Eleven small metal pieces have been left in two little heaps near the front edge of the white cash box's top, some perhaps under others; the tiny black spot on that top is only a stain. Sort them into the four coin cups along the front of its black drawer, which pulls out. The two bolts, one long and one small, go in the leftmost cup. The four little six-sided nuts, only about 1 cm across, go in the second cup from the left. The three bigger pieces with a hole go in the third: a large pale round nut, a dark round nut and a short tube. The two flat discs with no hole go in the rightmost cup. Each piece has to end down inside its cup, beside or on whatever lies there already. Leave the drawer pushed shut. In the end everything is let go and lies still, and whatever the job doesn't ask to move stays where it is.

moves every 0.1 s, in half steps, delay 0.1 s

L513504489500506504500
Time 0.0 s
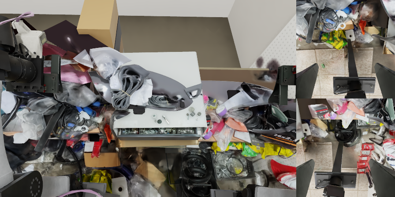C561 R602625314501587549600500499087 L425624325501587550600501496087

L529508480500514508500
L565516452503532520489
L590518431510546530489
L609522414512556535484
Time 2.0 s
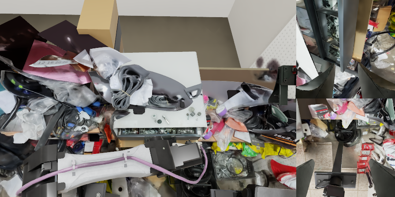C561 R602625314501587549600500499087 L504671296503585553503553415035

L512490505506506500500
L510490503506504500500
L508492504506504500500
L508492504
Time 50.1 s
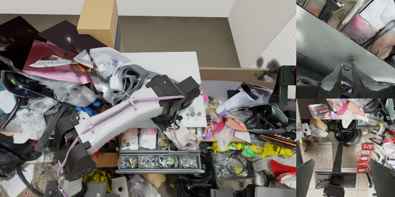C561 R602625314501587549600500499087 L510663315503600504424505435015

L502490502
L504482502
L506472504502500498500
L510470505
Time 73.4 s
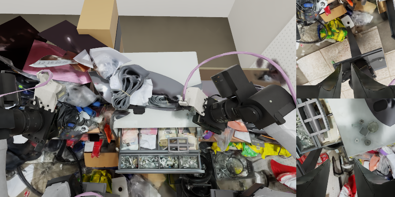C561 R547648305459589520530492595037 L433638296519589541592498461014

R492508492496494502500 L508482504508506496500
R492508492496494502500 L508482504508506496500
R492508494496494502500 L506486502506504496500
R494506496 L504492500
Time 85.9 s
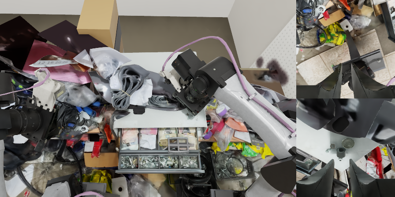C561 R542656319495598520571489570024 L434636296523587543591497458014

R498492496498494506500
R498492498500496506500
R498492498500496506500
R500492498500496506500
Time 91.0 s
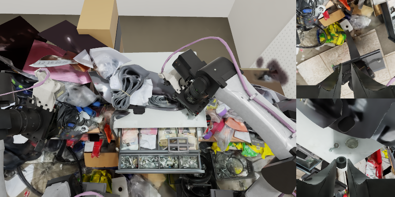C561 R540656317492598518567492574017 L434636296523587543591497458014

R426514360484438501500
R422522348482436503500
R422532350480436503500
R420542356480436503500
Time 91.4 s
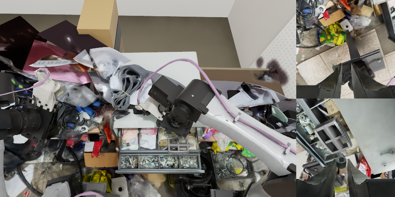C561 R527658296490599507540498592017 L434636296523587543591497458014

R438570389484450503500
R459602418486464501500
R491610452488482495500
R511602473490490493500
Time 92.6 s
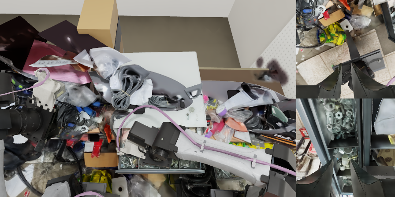C561 R516681279487599497513505599026 L434636296523587543591497458014

R508512492
R504506494
R502502496
R496484500500500502500
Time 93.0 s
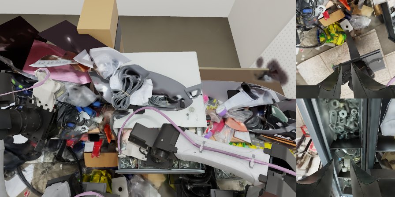C561 R517682278488599494512507599025 L434636296523587543591497458014

R490466503502500504500
R488416505504510504500
R480368509508518506500
R523360511512538505500
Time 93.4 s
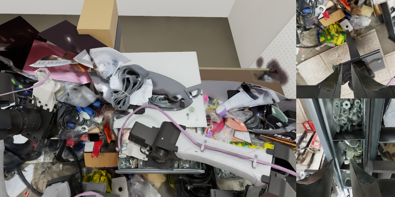C561 R518676277491599492513509599025 L434636296523587543591497458014

R575376508516556499500
R608406540518570495494
R607426586524576497494
R575452634522570495495
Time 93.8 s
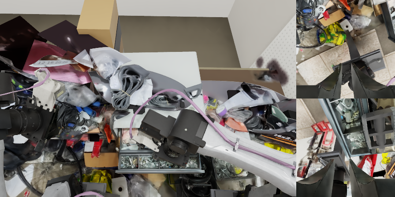C561 R529659279492600498536505593021 L434636296523587543591497458014

R545464654520556493500
R515466663518544495500
R509472656514536493500
R507488626514526493500
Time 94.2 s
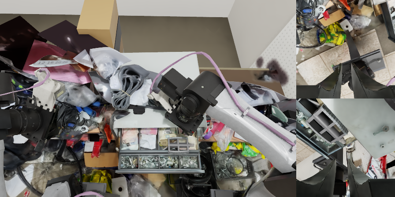C561 R536654303496600506563498577018 L434636296523587543591497458014

R508502600514520495500
R509510560510512495500
R508514538508508498500
R505506524508504500500
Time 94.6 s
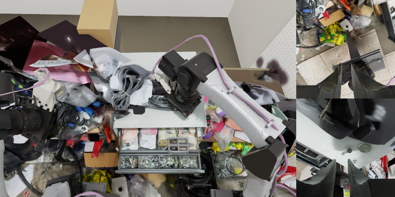C561 R536657316499600509571495571018 L434636296523587543591497458014

R509500514506504498500
R512498507504504496500
R512496507504504496500
R511496509504504496500
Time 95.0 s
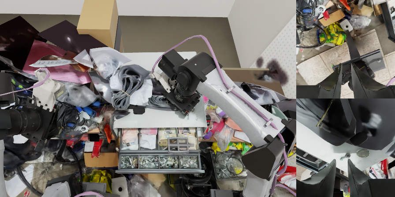C561 R535658317498599510571495570018 L434636296523587543591497458014

R511496509504504496500
R510496507504502498500
R506498506
R504498502
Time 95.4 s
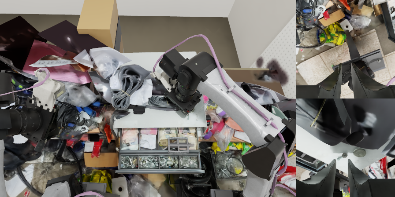C561 R536658318499599511571493570018 L434636296523587543591497458014

hold
hold
hold
hold
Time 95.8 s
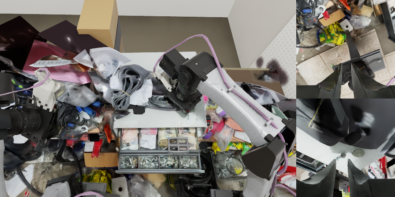C561 R537658319500599511572492569018 L434636296523587543591497458014

R500496500
R500496500
R500496500
R504502498500500500500
R508510498498500498500
R508516498
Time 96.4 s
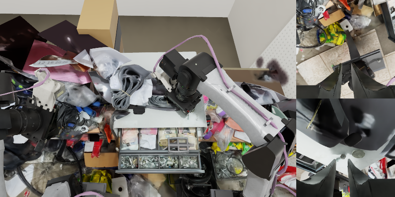C561 R537659319500599511572493569018 L434636296523587543591497458014

R504516500
R502514500
R502510500
R502504502504500502500
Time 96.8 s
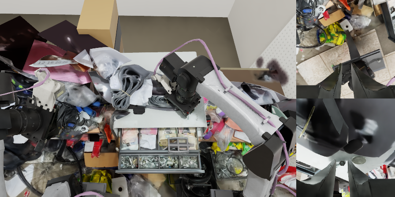C561 R537662319501599510572493569018 L434636296523587543591497458014

R500504502
R500506502500500500494
R500506502500500500494
R500504502500500498492
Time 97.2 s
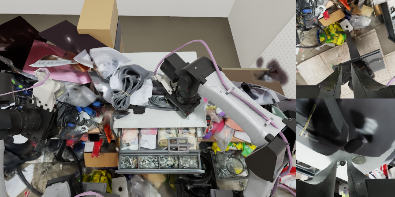C561 R537662319499599511572493569015 L434636296523587543591497458014

R502504502500500498493
R502504502500500498495
R500504502500500498495
R500504502500500498495
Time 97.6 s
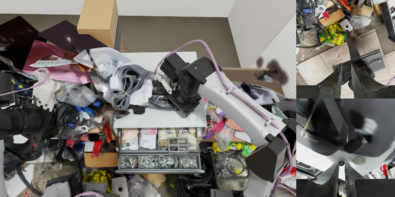C561 R537662319499599512572492569009 L434636296523587543591497458014

R500504502500500498495
R496496506502500500504
R491488511504500504500
R490476509
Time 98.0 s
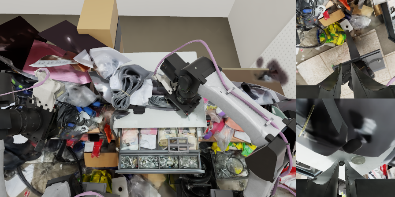C561 R537662319499599512572492569009 L434636296523587543591497458014

R490466507
R494462502500500500500
R496468498
R494482500
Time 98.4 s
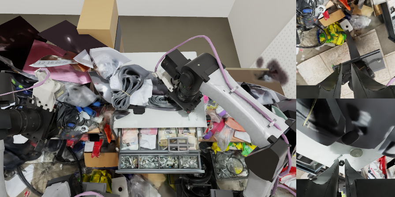C561 R538658319499599513572492569009 L434636296523587543591497458014

R492492500
R492494500
R492494500
R492494500
R492494500
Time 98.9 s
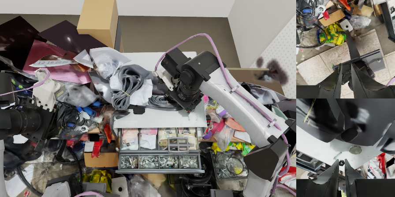C561 R538657319500599513572491569009 L434636296523587543591497458014

R492496500
R496498500
hold
hold
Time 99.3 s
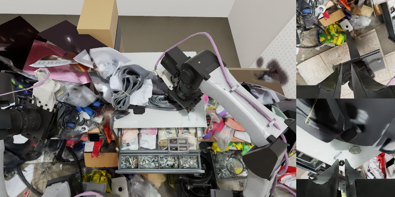C561 R537656319500599513572491569009 L434636296523587543591497458014

hold
R493500482500504502500
R488498465500508502500
R479500417504522504500
R471498375510534505500
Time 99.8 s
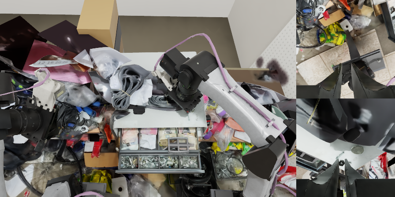C561 R536657317500599512573492567009 L434636296523587543591497458014

R481494345519554511500
R497498340525572515500
R470512363527586515500
R432524394529596514500
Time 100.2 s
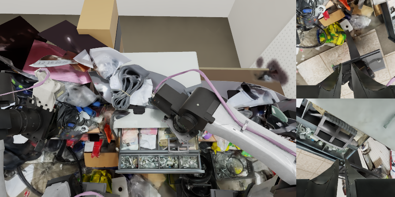C561 R531658291499598519585490552009 L434636296523587543591497458014

R389540440529594512500
R370550473527594511500
R394580504523572511500
R431600514519550511500
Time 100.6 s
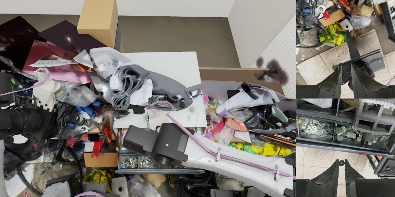C561 R512665279505595530598490515009 L434636296523587543591497458014

R477596515512530507500
R509596510508516496500
R520578503504508494500
R520560503504506494500
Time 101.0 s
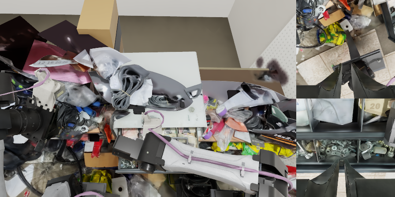C561 R504680281504594534600496499009 L434636296523587543591497458014

R518538503504504494500
R516524503504504494500
R516518503504502494514
R514516505504502496508
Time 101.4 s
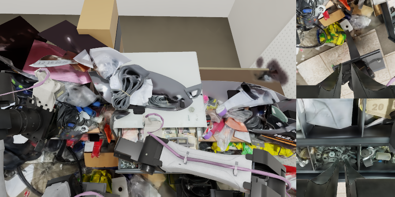C561 R505684281505594534600495498010 L434636296523587543591497458014

R514516503504502496500
R516514503504502496500
R514510503504502496500
R506504504
